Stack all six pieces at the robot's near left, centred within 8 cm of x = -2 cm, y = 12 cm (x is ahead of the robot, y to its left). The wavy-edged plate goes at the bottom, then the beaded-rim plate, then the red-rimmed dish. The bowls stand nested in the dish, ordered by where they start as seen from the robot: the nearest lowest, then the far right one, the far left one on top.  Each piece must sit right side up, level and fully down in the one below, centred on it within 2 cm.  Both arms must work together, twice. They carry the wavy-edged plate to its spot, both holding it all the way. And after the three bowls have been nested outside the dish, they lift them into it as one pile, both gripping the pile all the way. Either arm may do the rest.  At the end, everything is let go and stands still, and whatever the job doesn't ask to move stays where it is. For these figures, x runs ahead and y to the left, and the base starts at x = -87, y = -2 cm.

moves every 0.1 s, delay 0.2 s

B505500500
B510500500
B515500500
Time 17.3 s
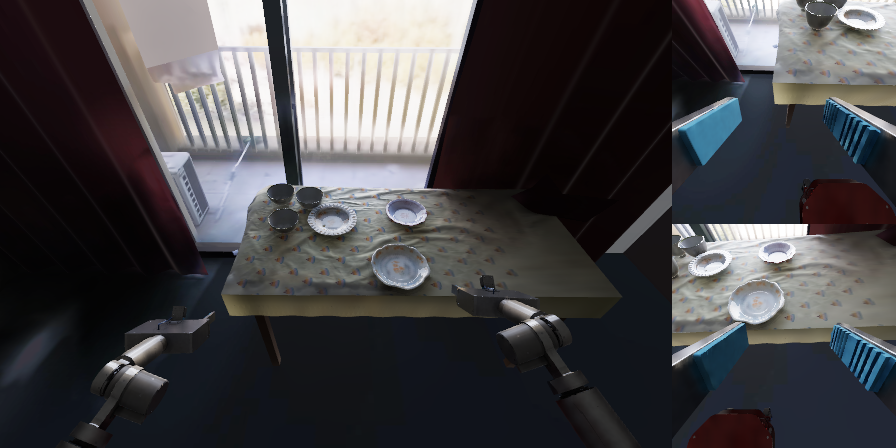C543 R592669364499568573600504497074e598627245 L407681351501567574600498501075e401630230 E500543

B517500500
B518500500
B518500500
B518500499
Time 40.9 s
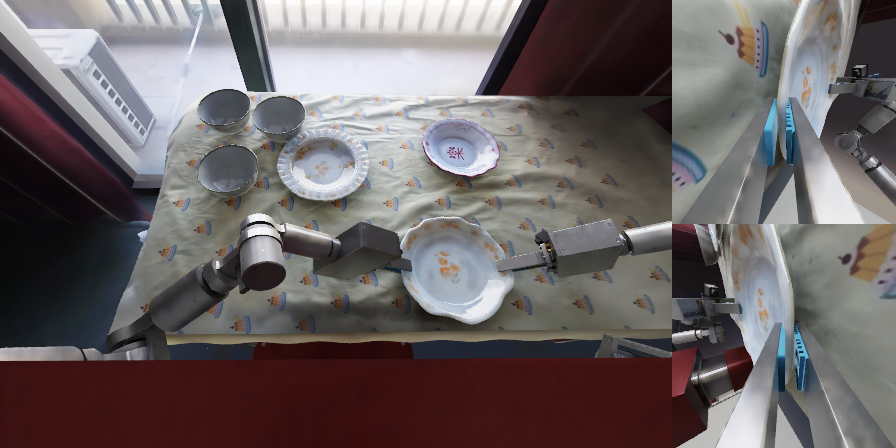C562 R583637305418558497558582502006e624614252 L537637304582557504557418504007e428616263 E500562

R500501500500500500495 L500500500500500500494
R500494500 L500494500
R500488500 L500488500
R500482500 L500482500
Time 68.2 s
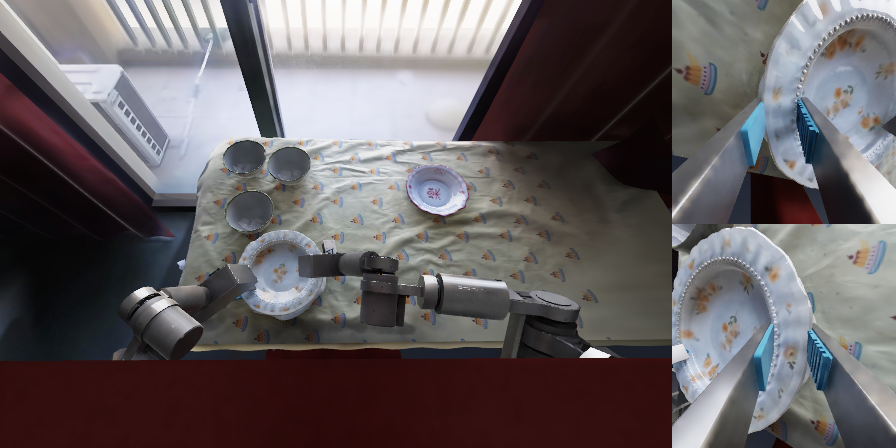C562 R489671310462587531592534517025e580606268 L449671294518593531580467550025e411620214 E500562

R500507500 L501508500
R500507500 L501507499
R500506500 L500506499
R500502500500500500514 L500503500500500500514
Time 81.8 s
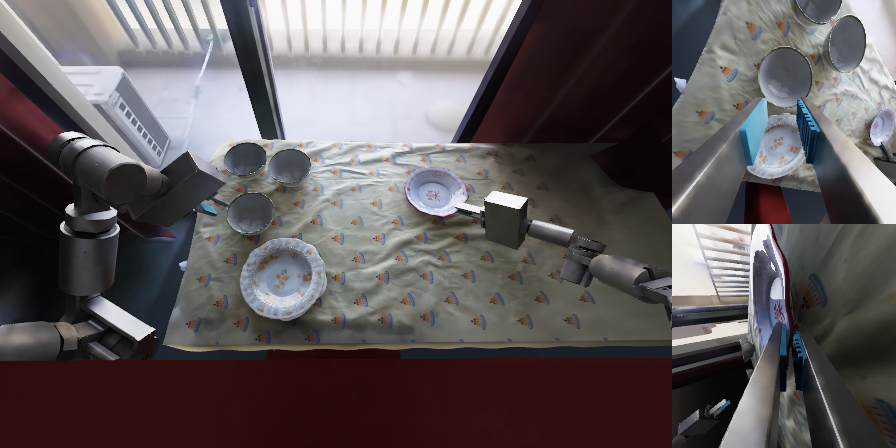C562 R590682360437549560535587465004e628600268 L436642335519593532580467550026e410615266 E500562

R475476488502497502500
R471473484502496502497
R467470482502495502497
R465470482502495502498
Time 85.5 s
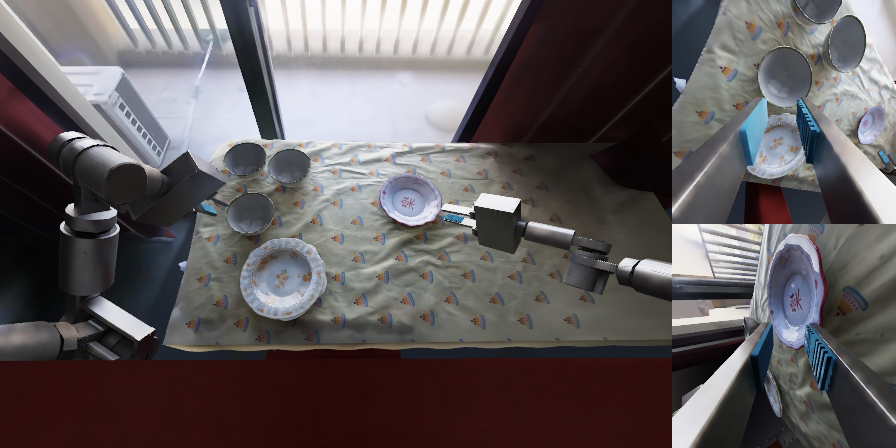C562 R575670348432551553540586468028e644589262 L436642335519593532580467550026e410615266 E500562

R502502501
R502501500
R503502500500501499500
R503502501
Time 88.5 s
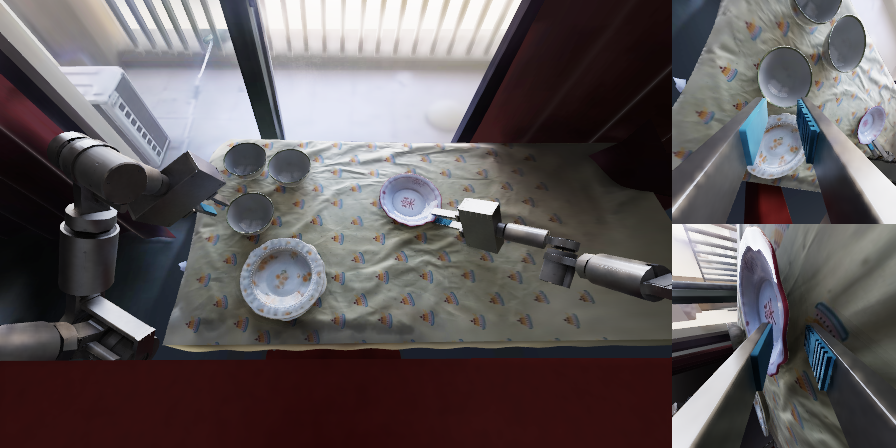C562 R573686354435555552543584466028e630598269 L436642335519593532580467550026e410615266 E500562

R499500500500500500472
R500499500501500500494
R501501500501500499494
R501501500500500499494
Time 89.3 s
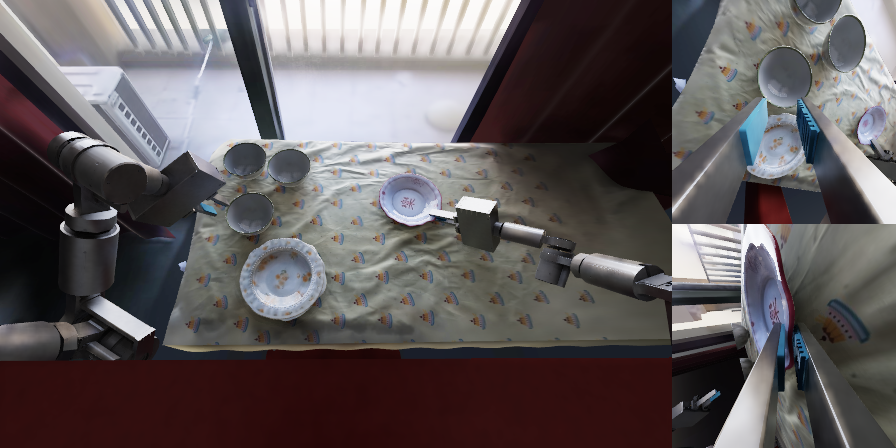C562 R571683355433551554539586468005e629599269 L436642335519593532580467550026e410615266 E500562

R481479489503498502500
R474477486502497502500
R471474483501497502497
R467471482501497503497
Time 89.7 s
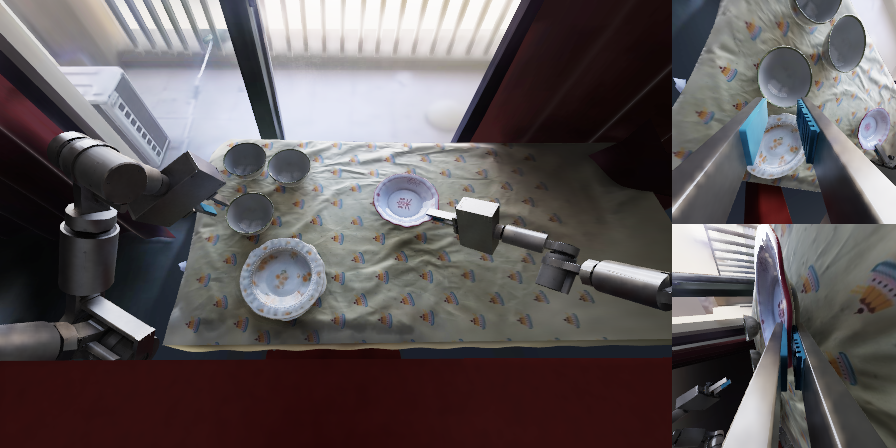C562 R565676350429546554537589472004e635597264 L436642335519593532580467550026e410615266 E500562

R465470480502496503497
R466471480502496502497
R465471481502496502497
R465470481502496503497
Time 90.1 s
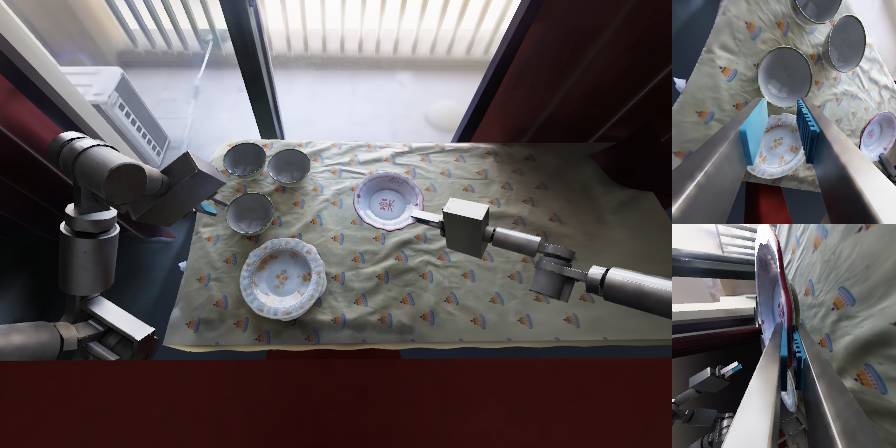C562 R550663342424542550534591476004e639595260 L436642335519593532580467550026e410615266 E500562

R468472482501497503497
R470475483501497502497
R483486491
R496496499
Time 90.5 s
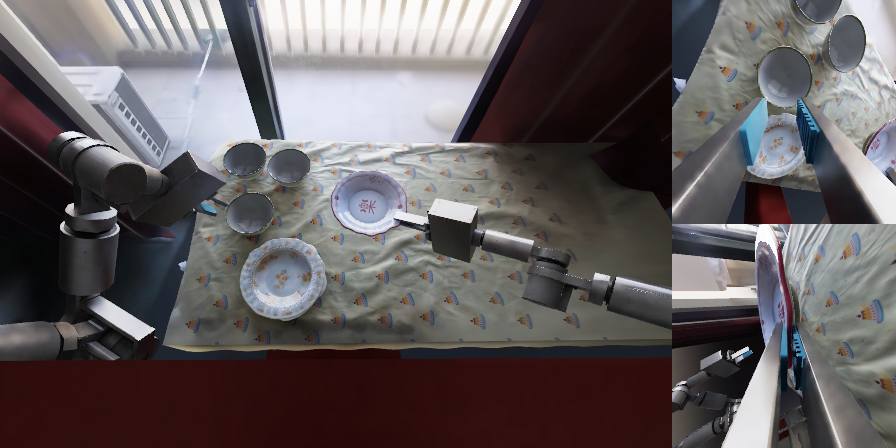C562 R536651334421538547532592480004e640597256 L436642335519593532580467550026e410615266 E500562

hold
hold
hold
hold
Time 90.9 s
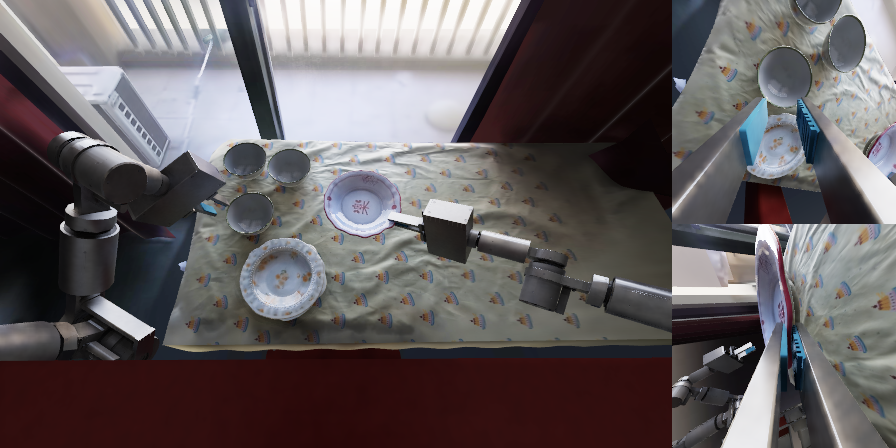C562 R533649332420538547532593480004e639598256 L436642335519593532580467550026e410615266 E500562

R494504497500499500497e496503501
R476516490499496500497e485510507
R453528479498491501497e471518514
R436534468498487501497e459522518
R427534460500485500497e451522518
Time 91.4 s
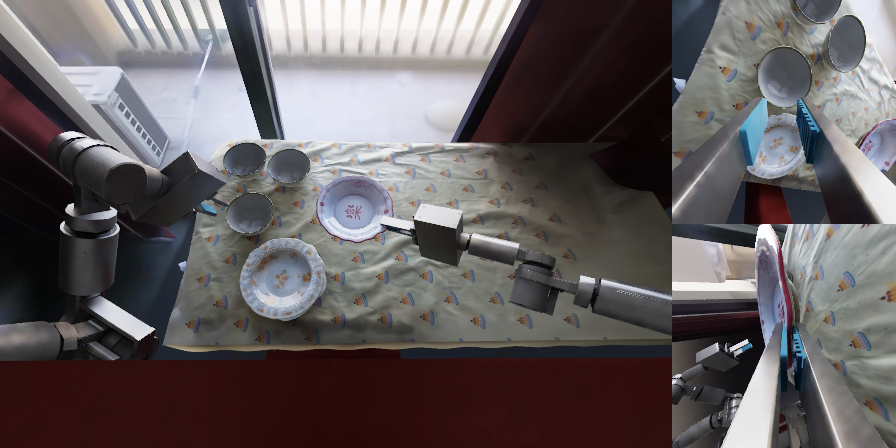C562 R526655329418538543533592481004e634600258 L436642335519593532580467550026e410615266 E500562

R424528456501485501497e448519515
R431521457501486501497e450515512
R445513464501488501497e459510508
R467506477501492500497e475505504
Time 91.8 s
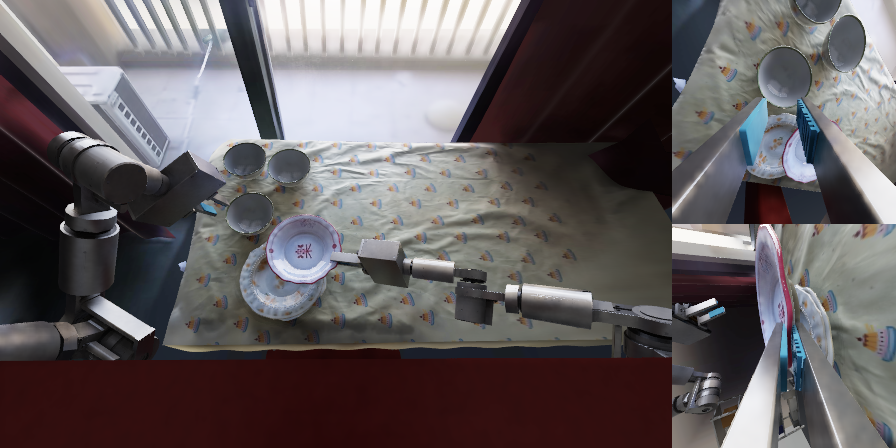C562 R496669312411538524536593488004e615609265 L436642335519593532580467550026e410615266 E500562

R487501491501497500497e491501501
R498499499
hold
hold
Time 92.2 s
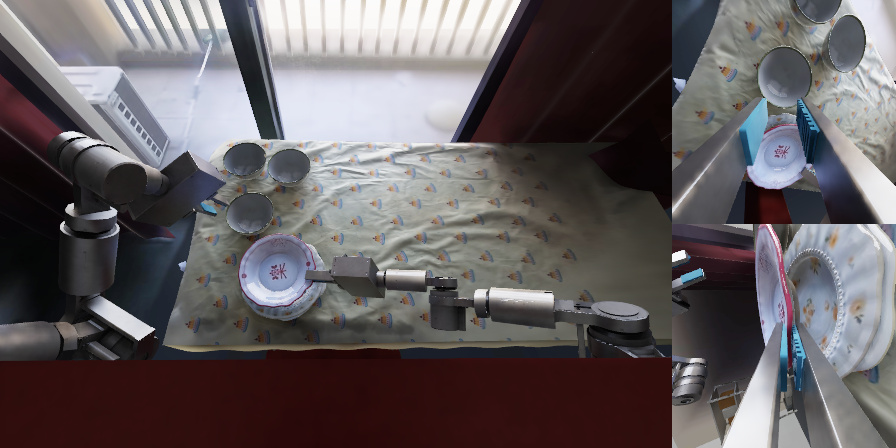C562 R484671304409537516537593493004e605611266 L436642335519593532580467550026e410615266 E500562

hold
R502506499
R505511498
R504507498
R501507499
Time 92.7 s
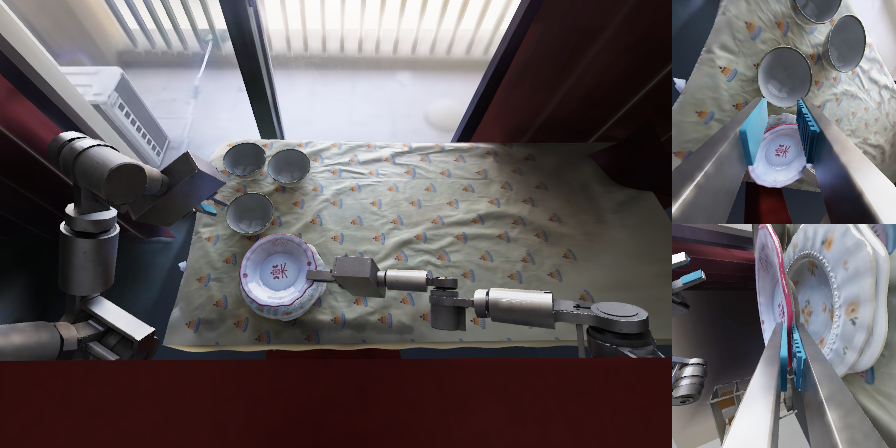C562 R485673304409537516537593493004e605612266 L436642335519593532580467550026e410615266 E500562

R501511500
R501508499
R499505499
R499506500
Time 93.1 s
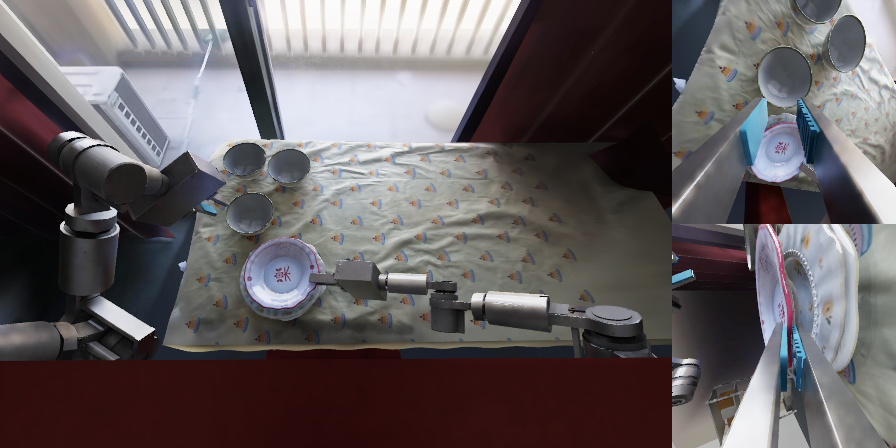C562 R486677303409537516537593493004e603613265 L436642335519593532580467550026e410615266 E500562

R499506499
R499505499
R499501500499500496514
R497497500498500491514
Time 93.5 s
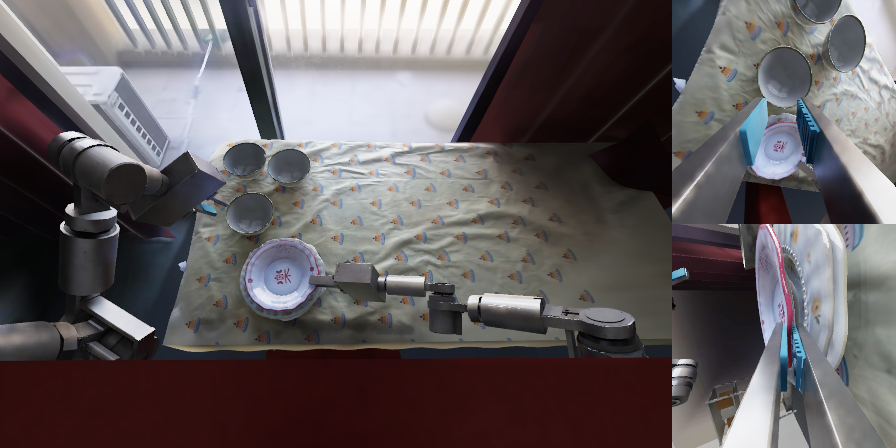C562 R486680303409537516537593493004e602613265 L436642335519593532580467550026e410615266 E500562

R499498501498500486505
R500500501498500483500
R501500502498499482500
R501500502497499482500
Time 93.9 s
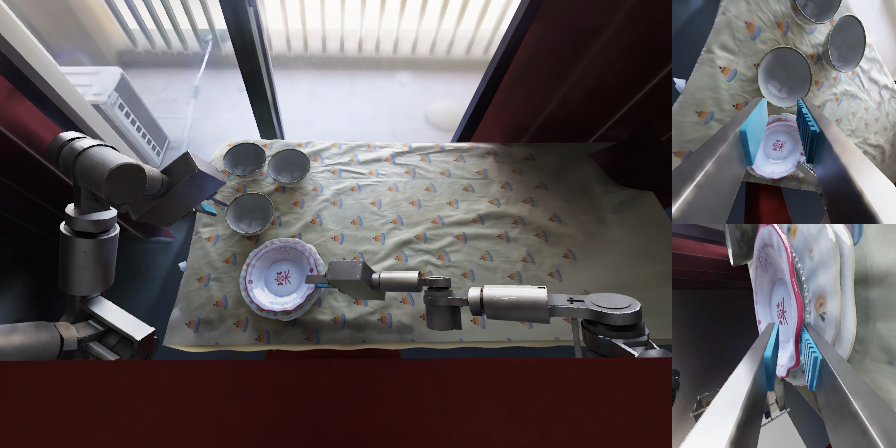C562 R485679303416552515551586491017e602609271 L436642335519593532580467550026e410615266 E500562

R502501501497500482500
R501500501498500483500
R502501502498500483500
R502500501498500483500
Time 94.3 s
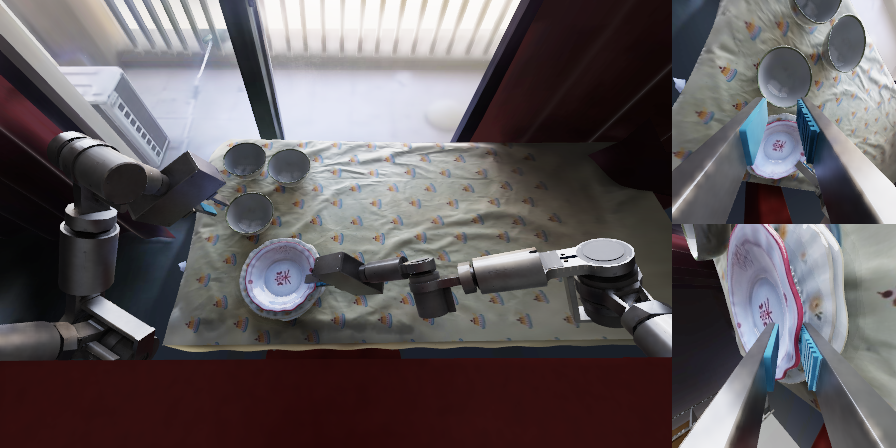C562 R486680303433573511572568487017e595596286 L436642335519593532580467550026e410615266 E500562

R504499500499500488500
R506499498499499493500e495499500
R508499499499500497500e508510494
R508497498
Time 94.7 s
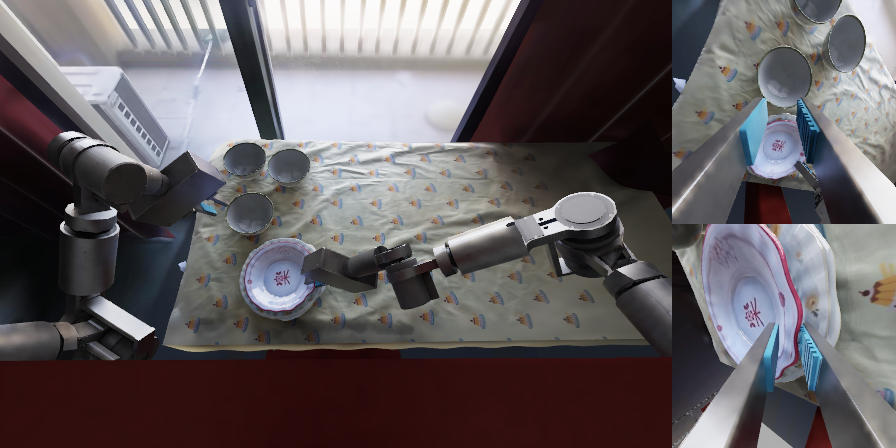C562 R486680303449586509585552487017e583584295 L436642335519593532580467550026e410615266 E500562

R508490499
R508484500e515504498
R513476503500500499523e522503497
R518470504500500499523
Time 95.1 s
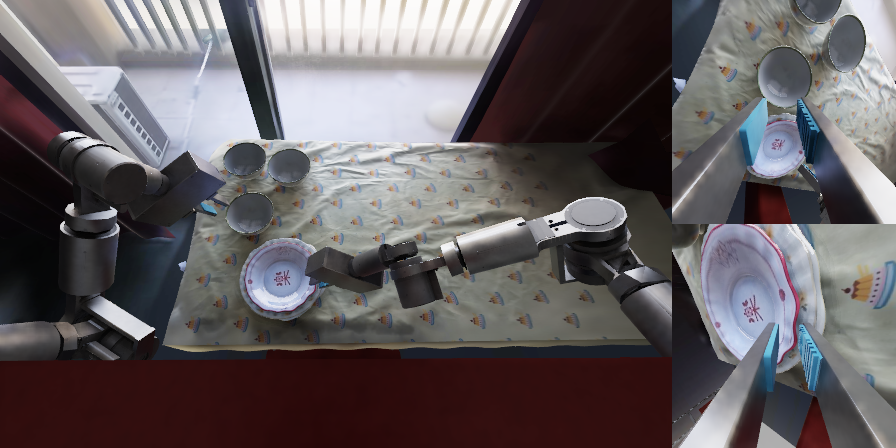C562 R489677302450586508585551486017e588586294 L436642335519593532580467550026e410615266 E500562

R524468509500500500505
R528468511e532491500
R529468512e532495496
R529469511
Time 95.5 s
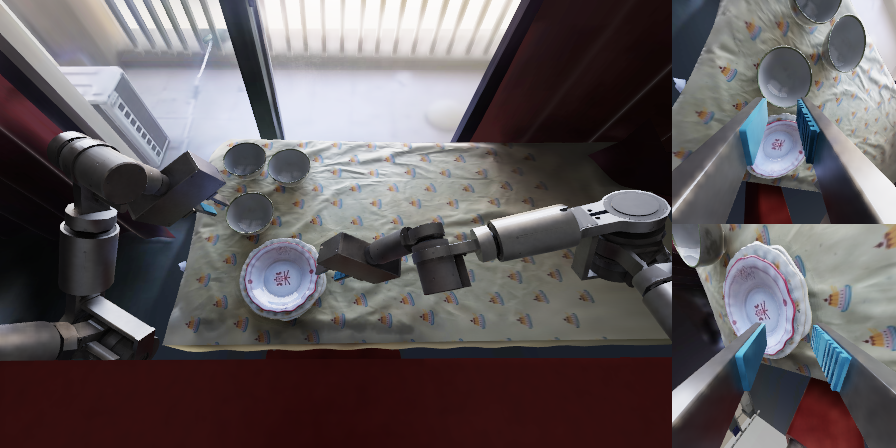C562 R498664304450586508585551486040e598582295 L436642335519593532580467550026e410615266 E500562

R527471512
R525473511e523494495
R514485506e513504494
R503497501
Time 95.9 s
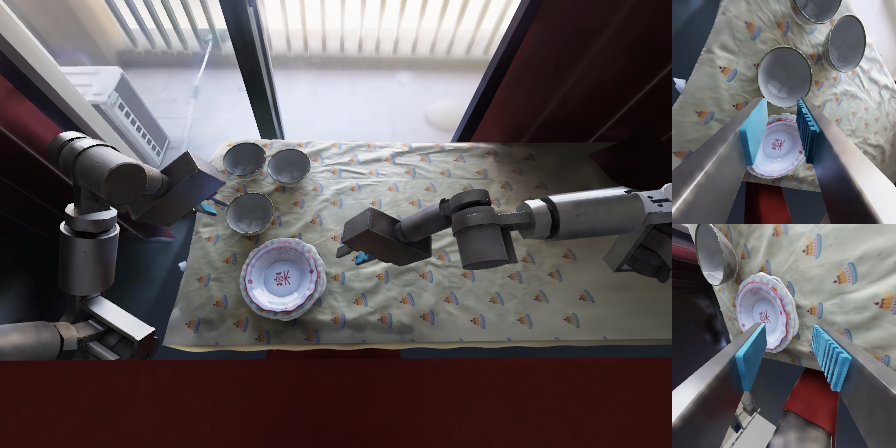C562 R509650309450586508585551486040e610578295 L436642335519593532580467550026e410615266 E500562

hold
hold
hold
L501500502e500499501
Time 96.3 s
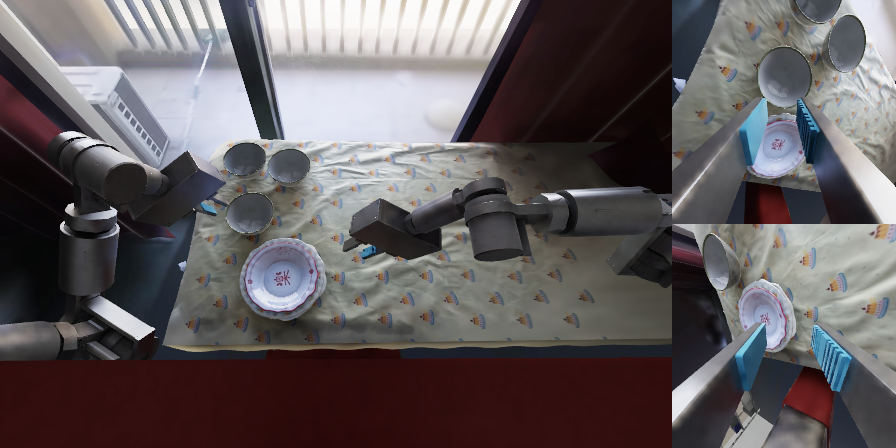C562 R511648311450586509585551486040e613579294 L436642335519593532580467550026e410615266 E500562

L505502507e501498503
L510505514e502496506
L514508520501499501500e503494509
L517510525502498502500e504493511
L519512529502498502500e505491514
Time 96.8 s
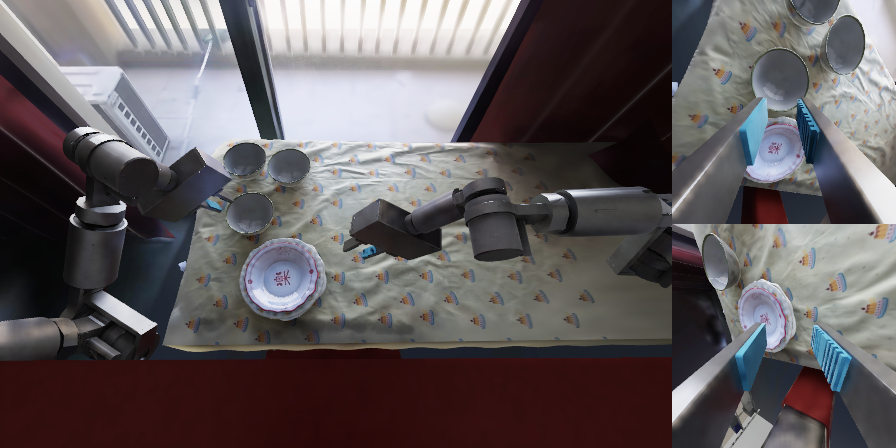C562 R512648311450586509585550486040e613579294 L438644339518593532580467551026e411614268 E500562

L519513531502498502500e506489515
L519514532503498503500e506488516
L518516532504499504500e506488516
L516516532504499504500e506487516
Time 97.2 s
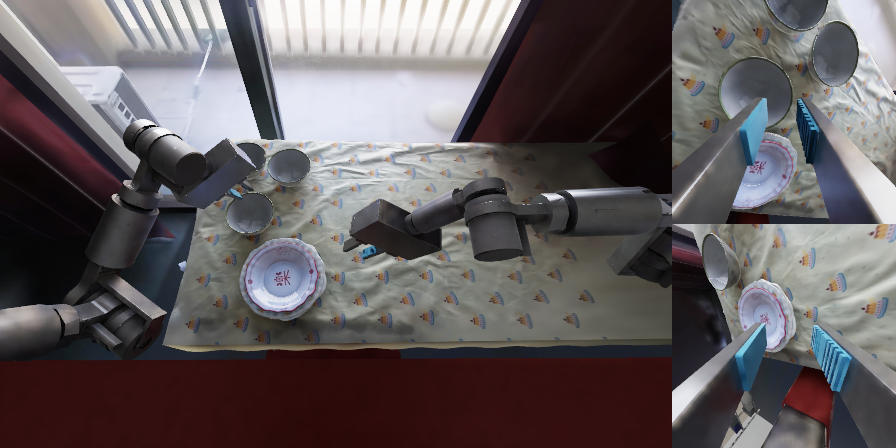C562 R512648311450586509585550486040e613579294 L447650352514593535579469553026e413610274 E500562

L513516531504498504500e507486516
L509515529505499504500e506486514
L506514526505500504500e505487513
L503512523504500504500e506487512
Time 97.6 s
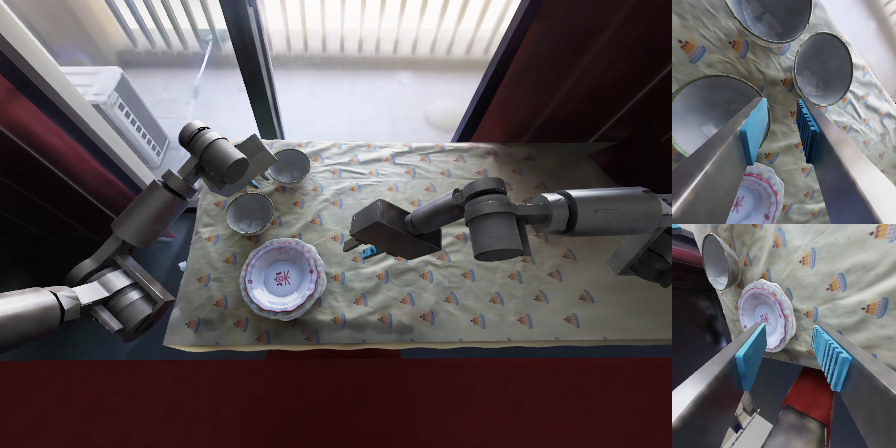C562 R512648311450586509585550486040e613579294 L453658365507591540580470553026e415604281 E500562

L501509521504500504500e506488510
L500507517504499503500e504491508
L499505511503500502500e503493506
L499502506e502496503
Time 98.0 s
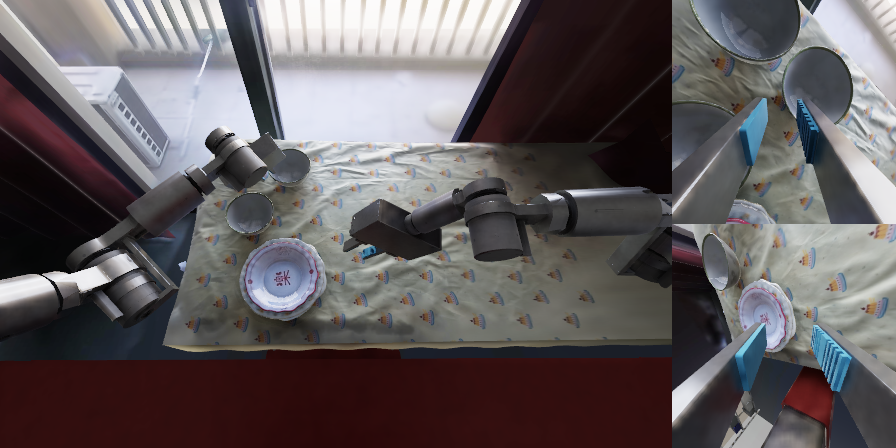C562 R512648311450586509585550486040e613579294 L454663375502589546581472551026e417600285 E500562

L500500503e502497502
hold
hold
hold
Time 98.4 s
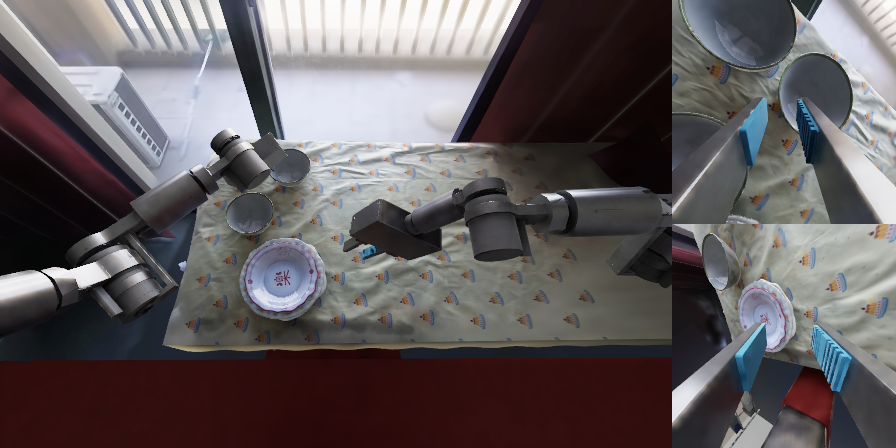C562 R512648311450586509585550486040e613579294 L454664377501588548582472550026e418598287 E500562

hold
L499505502
L499511504
L499513505500499501500
L500508503
L500507504
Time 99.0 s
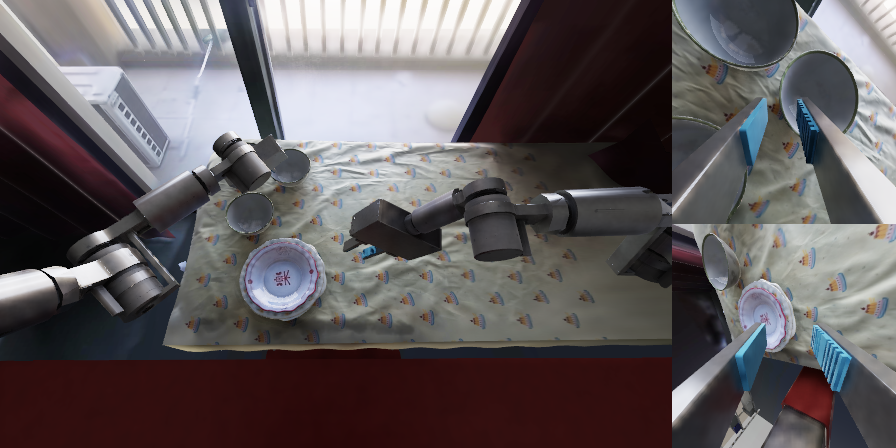C562 R512648311450586509585550486040e613579294 L454668378500588548582472551026e419598287 E500562

L499511506e500490508
L499512506e501489508
L500506503
L501505503
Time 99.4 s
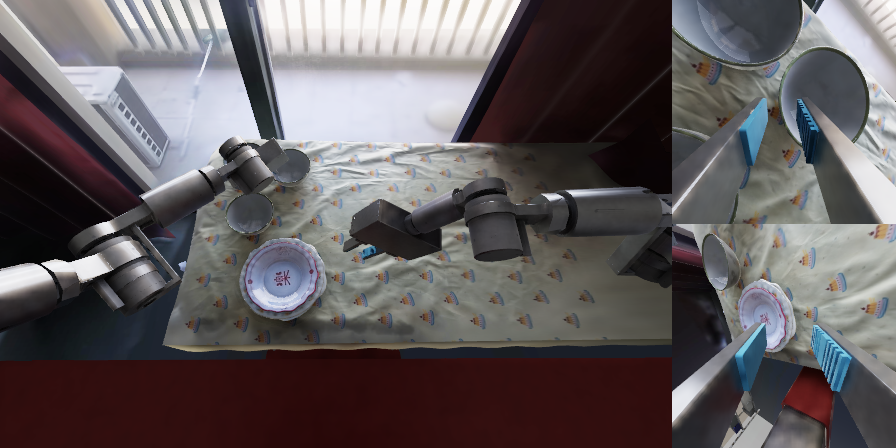C562 R512648311450586509585550486040e613579294 L453672380500588548581473551026e421595289 E500562

L500510506
L500506504
L501503504
L500506504
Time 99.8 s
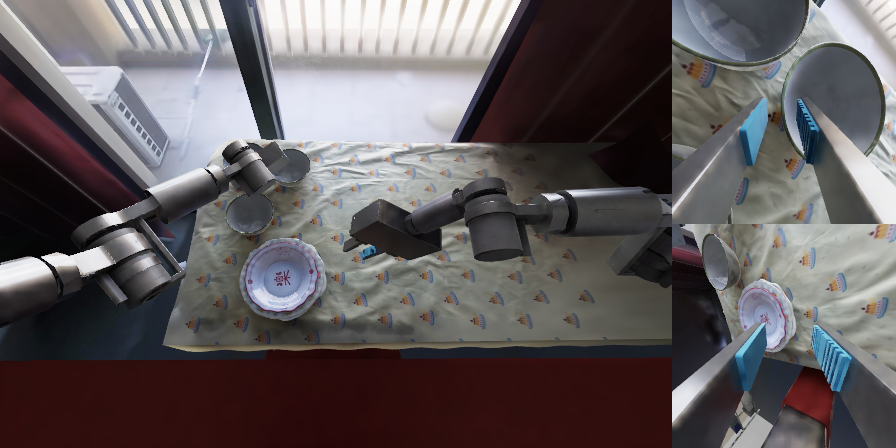C562 R512648311450586509585550486040e613579294 L453676382499588548582473551026e423592291 E500562

L501503502500500499474
L501500501500500499474
L500500500500500500495e500495503
L500500500500500500495
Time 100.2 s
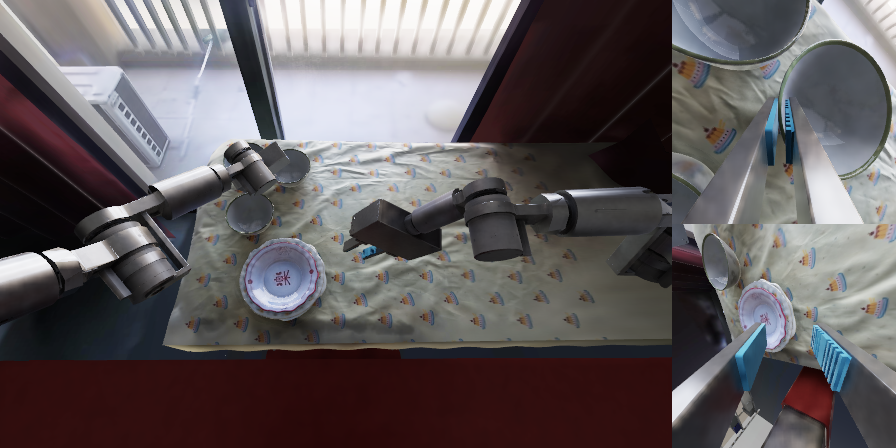C562 R512648311450586509585550486040e613579294 L454677383500588548582472551006e425589292 E500562

L500500500500500501495
L500490500
L500480500
L498470498
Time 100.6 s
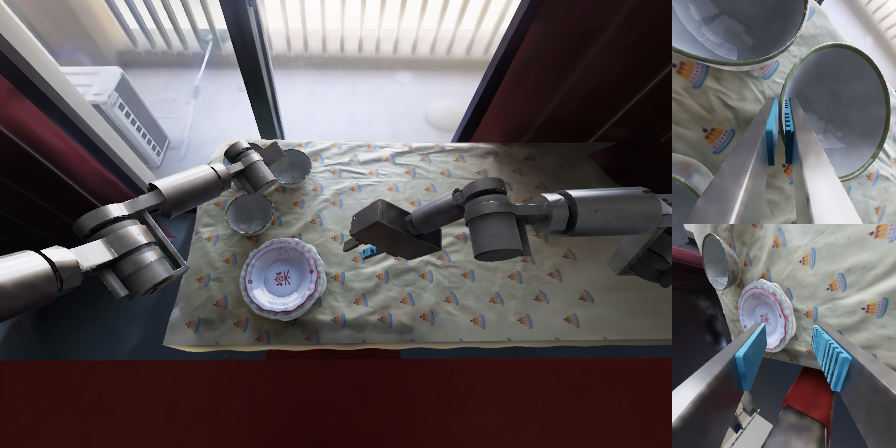C562 R512648311450586509585550486040e613579294 L454677383500588548582473551005e424589293 E500562

L497463496
L497462494
L496464492
L498481494
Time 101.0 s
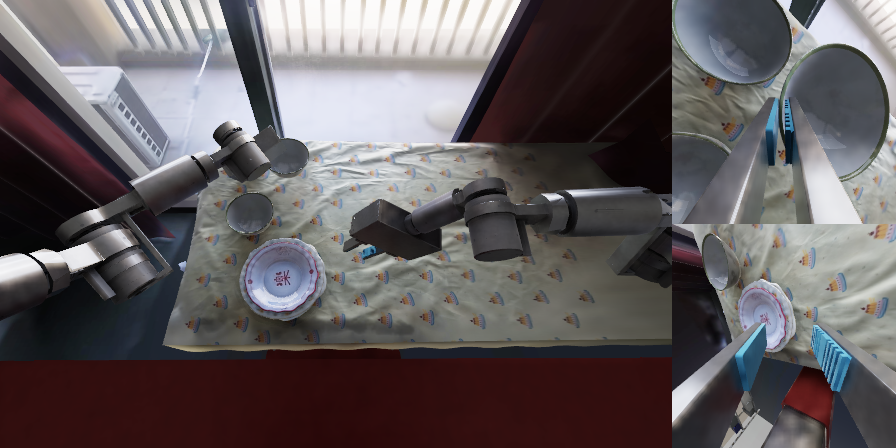C562 R512648311450586509585550486040e613579294 L453663382500588548581472551005e418591292 E500562

L501498497
L502501499
L502501499
L502501499
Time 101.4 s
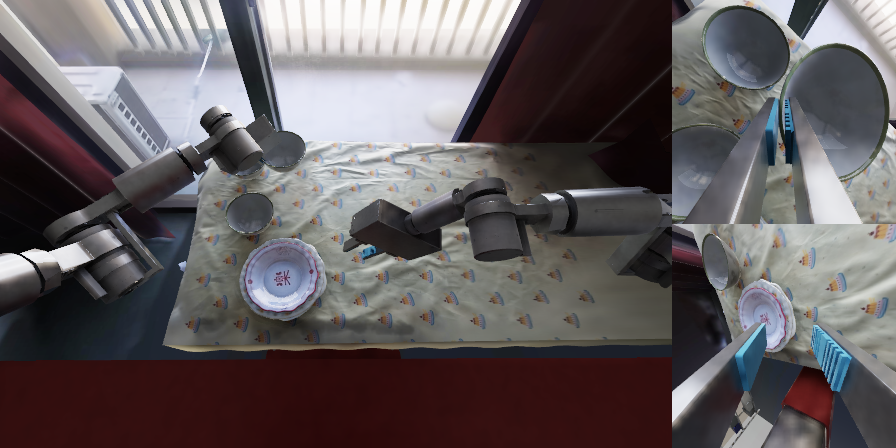C562 R512648311450586509585550486040e613579294 L451656381499588548581473552005e414592292 E500562

L502502498
L501501499
hold
hold
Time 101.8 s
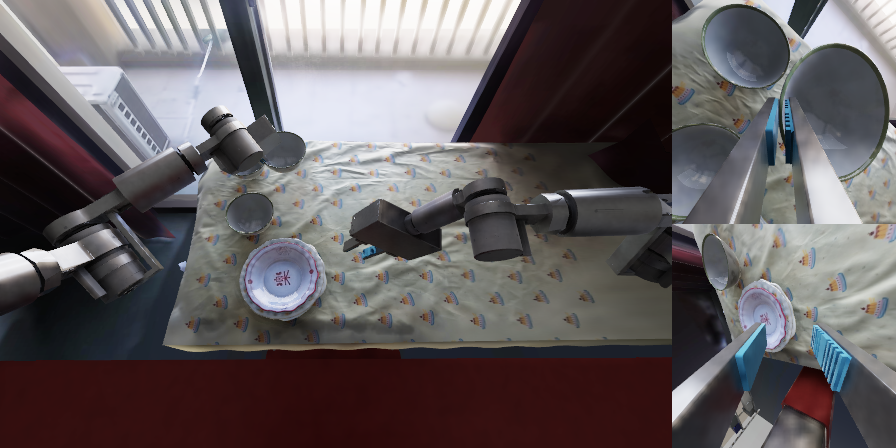C562 R512648311450586509585550486040e613579294 L452656380499588547581473552005e414592292 E500562

hold
L498500499e497501500
L494500497e491503498
L488500494501499500495e484507495
L482500490502498500495e476511492
L478502484e470512489
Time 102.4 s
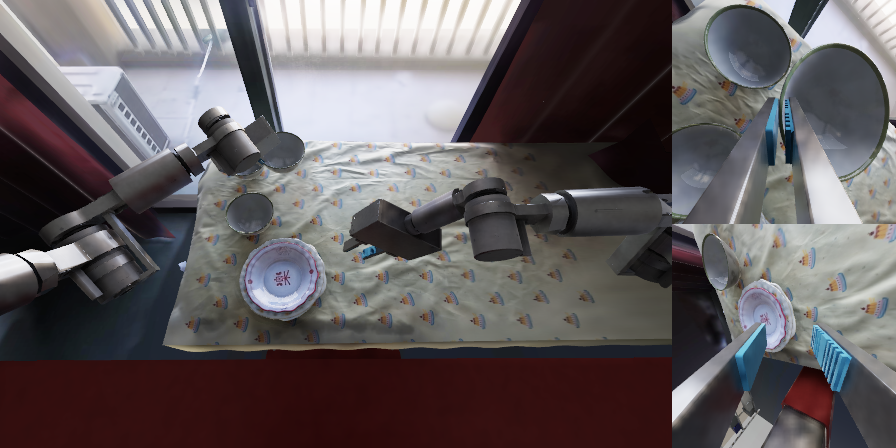C562 R512648311450586509585550486040e613579294 L450656379500588548581472552005e411592292 E500562

L477503478501499500495e466512487
L477503472e464511484
L478503467e463509482
L478503463e463506482
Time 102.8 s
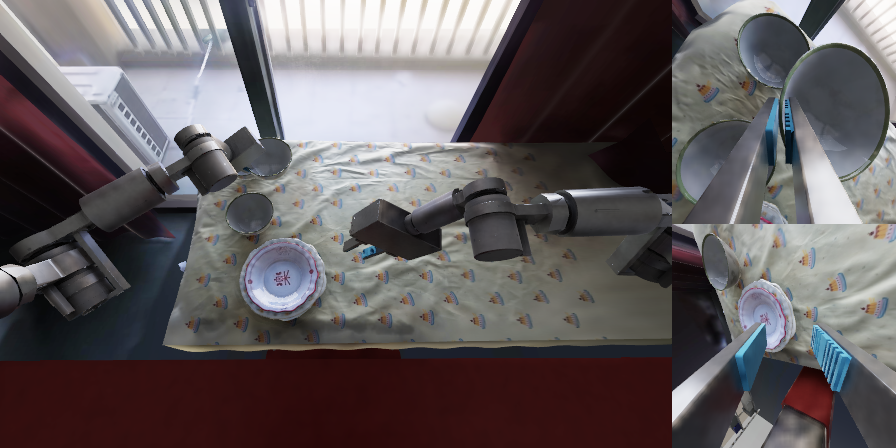C562 R512648311450586509585550486040e613579294 L442656372499587550580470553005e398597287 E500562

L481502460499501500495e464504481
L483502460498502499495e467502481
L486501462e472500483
L489500467498501500495e478498487
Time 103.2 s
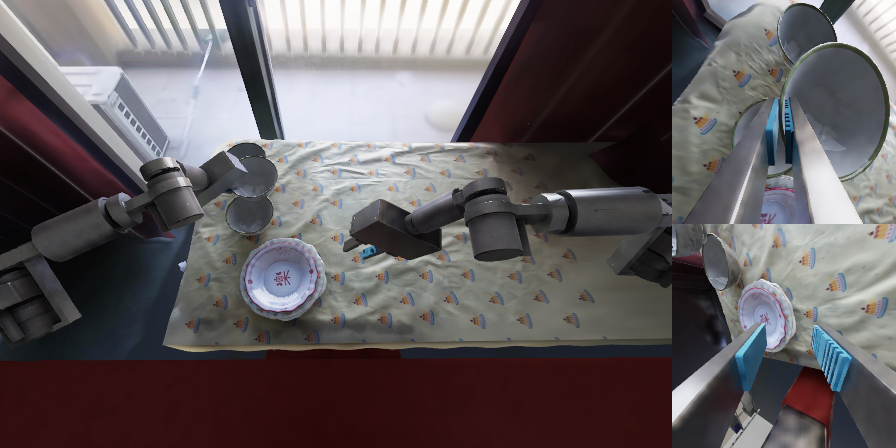C562 R512648311450586509585550486040e613579294 L434656355500587549580470552005e384600279 E500562

L492500475497501500495e484498490
L495500485e491499494
L498500494e496499497
hold
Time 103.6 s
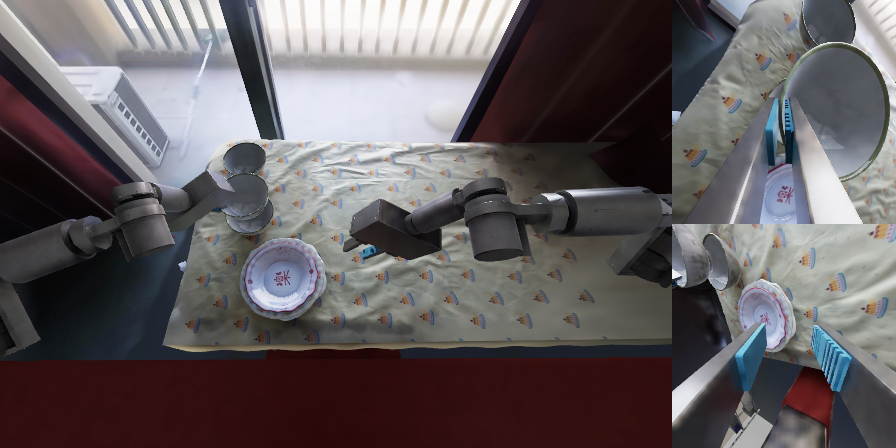C562 R512648311450586509585550486040e613579294 L430656343502588547581471552005e375599274 E500562

hold
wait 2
L500506501
L501512501
L501512501e509516487
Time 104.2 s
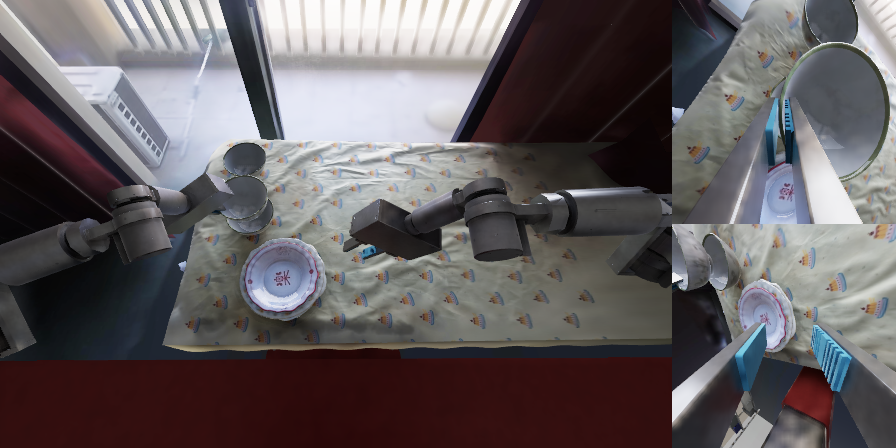C562 R512648311450586509585550486040e613579294 L429657342502588547581471552005e375600273 E500562

L501512501e512520484
L501514500
L501514500499500499495
L501509500
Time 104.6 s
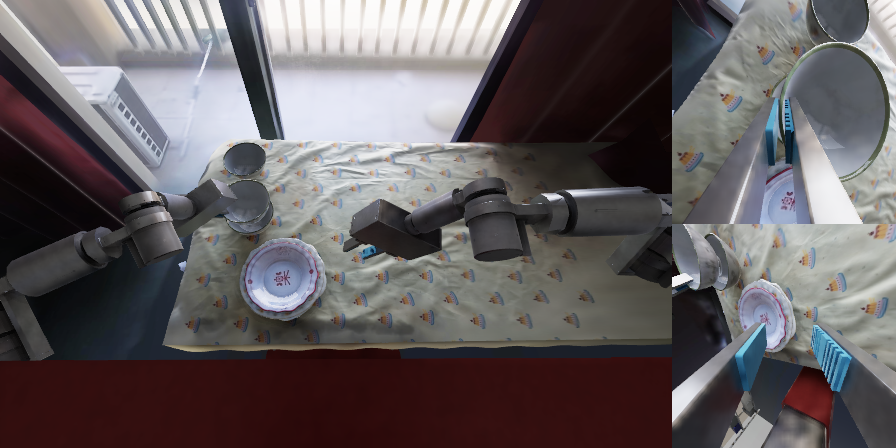C562 R512648311450586509585550486040e613579294 L430662342501589546581472552005e378605269 E500562

L501509500e510514487
L501512500e512516484
L501515499
L500509500
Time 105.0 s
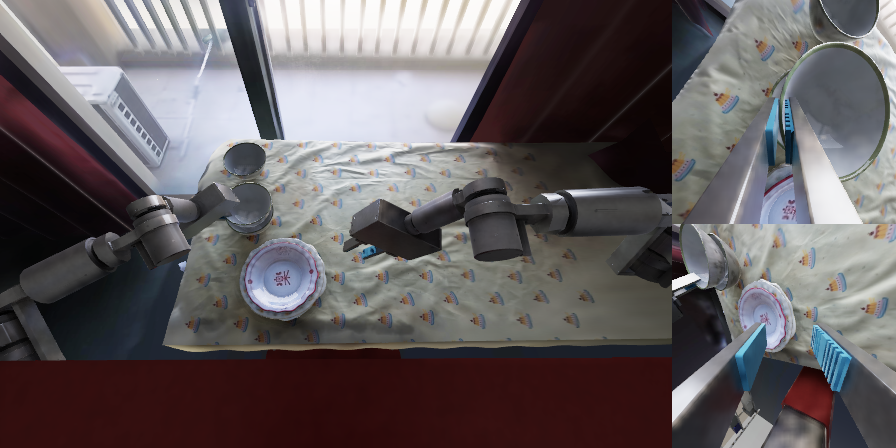C562 R512648311450586509585550486040e613579294 L430667343502589546581471552005e380608266 E500562

L500507500
L500509500e505507492
L500508500e506507491
L500507499
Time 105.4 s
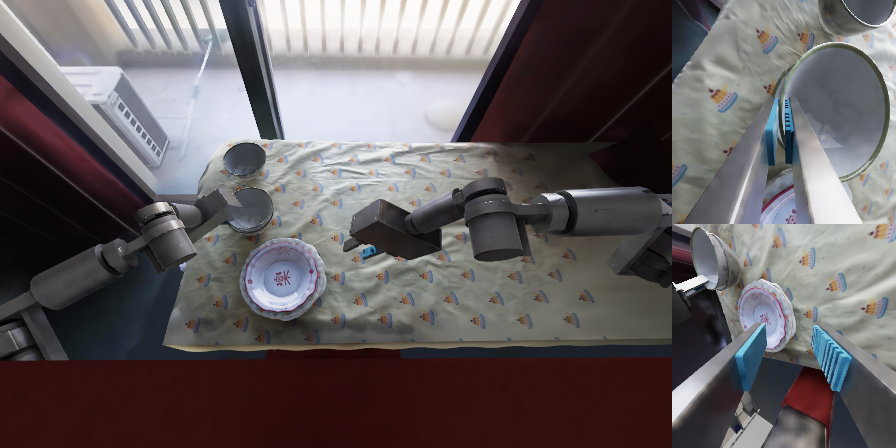C562 R512648311450586509585550486040e613579294 L430672343502589546581471552005e382610264 E500562

L500503500501500500514
L501500500500500500505
L501499500500500500505
L500499500500500500506
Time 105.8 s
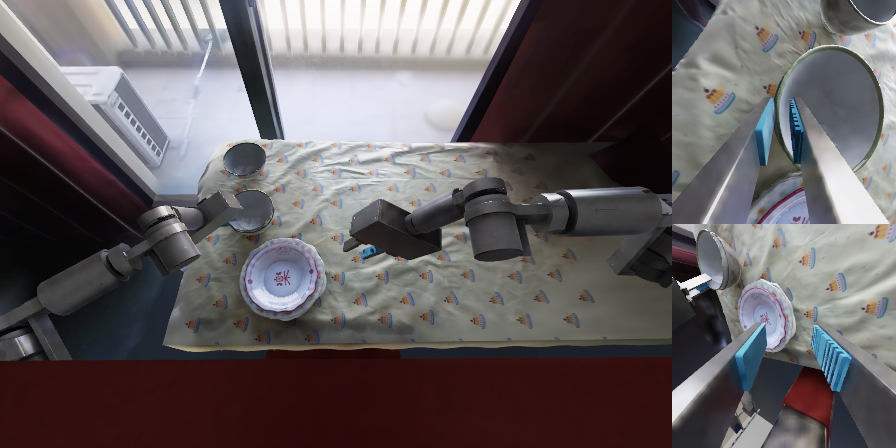C562 R512648311450586509585550486040e613579294 L430673343502588547580471552013e383612262 E500562

L500494496
L500488493
L498486494500500500508
L497486495500501500508e499501496
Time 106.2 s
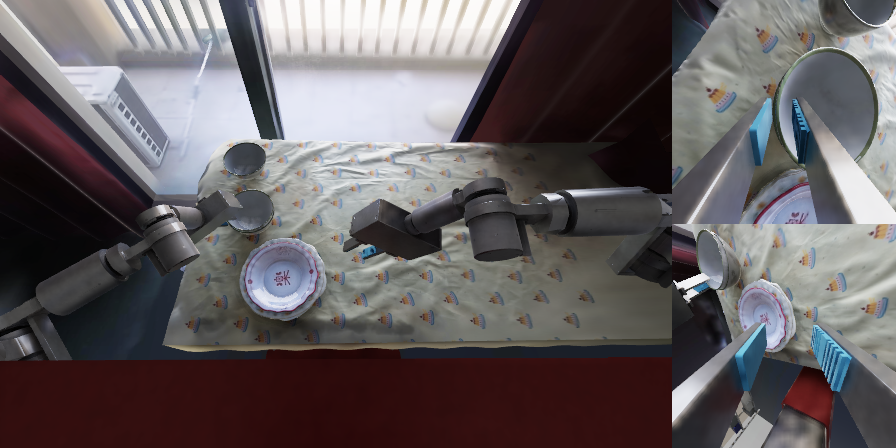C562 R512648311450586509585550486040e613579294 L430671342502588547580470552018e383612262 E500562

L495483499e499499499
L493481502
L490475504
L487470506
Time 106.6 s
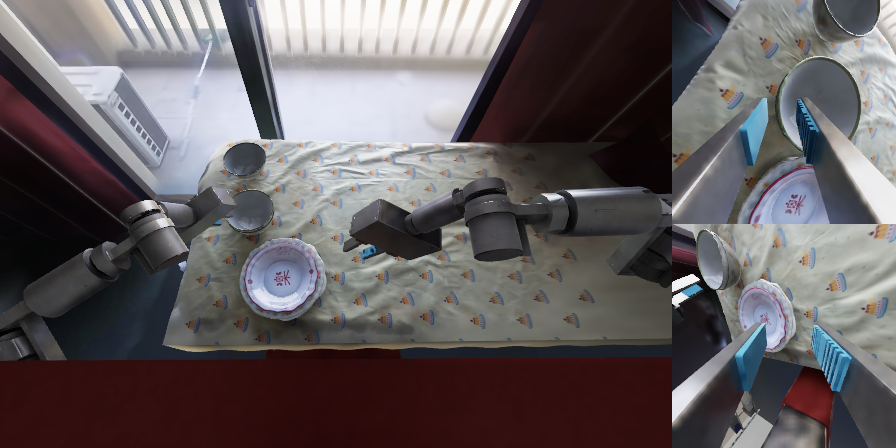C562 R512648311450586509585550486040e613579294 L429665341503588547580470552026e382612261 E500562

L493481504
L498495501
L500501499
hold
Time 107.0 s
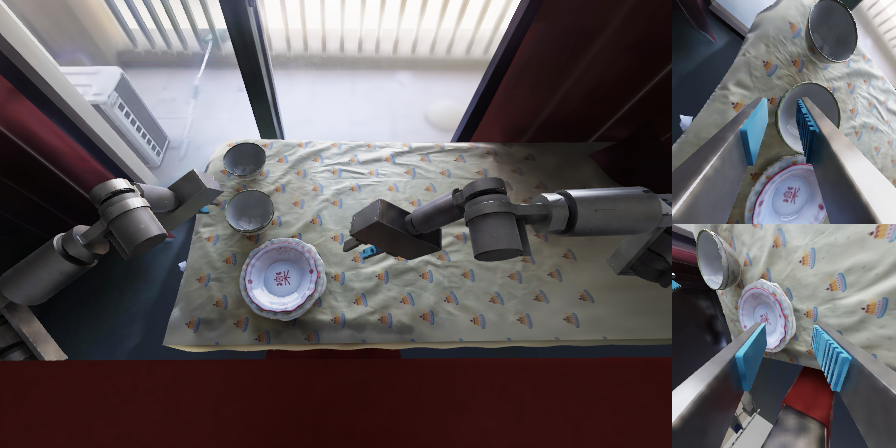C562 R512648311450586509585550486040e613579294 L425655343503588547580470552026e379609265 E500562

hold
L500500503e502500502
L499502510500498500500e505499505
L498504519501497501500e509498509
L498505528501497501500e512497513
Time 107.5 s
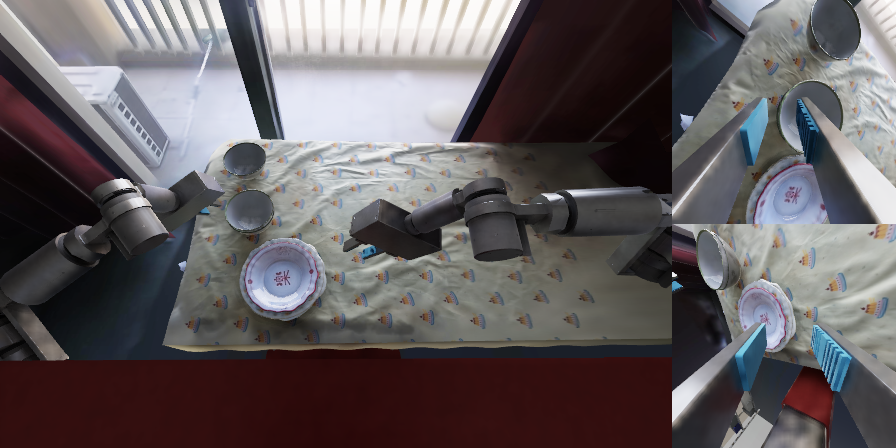C562 R512648311450586509585550486040e613579294 L424656344502588547580471552026e380609265 E500562

L497507534501496501500e515496516
L497507538502495501500e518494518
L497506539501496501500e519493519
L497506538501496501500e521491520
